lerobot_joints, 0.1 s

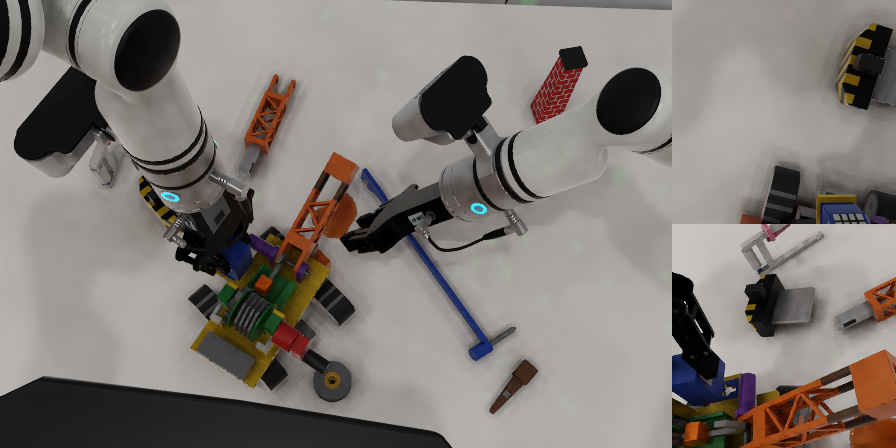R joints 49 89 32 52 -56 44 -48, 371 -74 58, 8 61 -79, 74 -57 -37, 25. L joints -102 -91 18 -61 31 -43 -96, 339 59 107, -5 -8 -100, 83 -56 0, 27. Camera 97 -34 756, 38 -2 -93, -4 -100 0
{"right_j1.pos": 48.5, "right_j2.pos": 88.8, "right_j3.pos": 32.0, "right_j4.pos": 52.0, "right_j5.pos": -55.5, "right_j6.pos": 44.3, "right_j7.pos": -48.2, "right_grip.pos": 40, "left_j1.pos": -102.3, "left_j2.pos": -91.5, "left_j3.pos": 17.6, "left_j4.pos": -61.4, "left_j5.pos": 31.3, "left_j6.pos": -42.6, "left_j7.pos": -95.7, "left_grip.pos": 42}

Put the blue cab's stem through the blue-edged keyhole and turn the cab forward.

{"right_j1.pos": 48.5, "right_j2.pos": 88.8, "right_j3.pos": 32.0, "right_j4.pos": 52.0, "right_j5.pos": -55.5, "right_j6.pos": 44.3, "right_j7.pos": -48.2, "right_grip.pos": 39, "left_j1.pos": -102.8, "left_j2.pos": -91.0, "left_j3.pos": 18.8, "left_j4.pos": -64.5, "left_j5.pos": 32.1, "left_j6.pos": -38.7, "left_j7.pos": -97.6, "left_grip.pos": 23}
